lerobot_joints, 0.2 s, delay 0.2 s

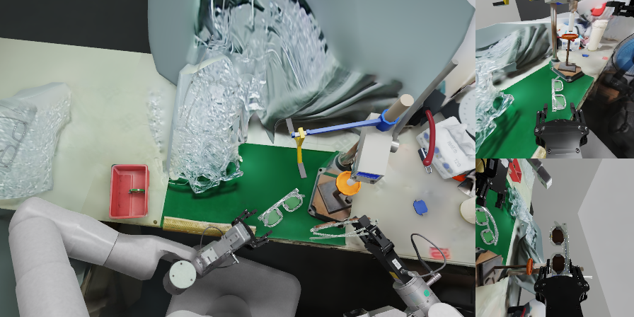R joints 2 92 -50 -116 -38 -12 -51, 345 -193 264, 59 80 8, -8 -4 100, 46. L joints -46 47 113 -121 -52 -8 51, 309 3 53, 72 -56 -42, -61 -79 0, 60. Camera 195 28 1003, 27 8 -96, 30 -96 0
{"right_j1.pos": 2.2, "right_j2.pos": 91.9, "right_j3.pos": -49.9, "right_j4.pos": -116.4, "right_j5.pos": -37.9, "right_j6.pos": -12.0, "right_j7.pos": -50.6, "right_grip.pos": 65, "left_j1.pos": -45.9, "left_j2.pos": 47.1, "left_j3.pos": 112.8, "left_j4.pos": -121.4, "left_j5.pos": -51.5, "left_j6.pos": -8.2, "left_j7.pos": 50.9, "left_grip.pos": 86}

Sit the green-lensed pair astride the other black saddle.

{"right_j1.pos": 2.2, "right_j2.pos": 91.9, "right_j3.pos": -49.9, "right_j4.pos": -116.4, "right_j5.pos": -37.9, "right_j6.pos": -12.0, "right_j7.pos": -50.6, "right_grip.pos": 0, "left_j1.pos": -45.2, "left_j2.pos": 46.3, "left_j3.pos": 112.7, "left_j4.pos": -121.1, "left_j5.pos": -51.6, "left_j6.pos": -7.8, "left_j7.pos": 51.6, "left_grip.pos": 88}
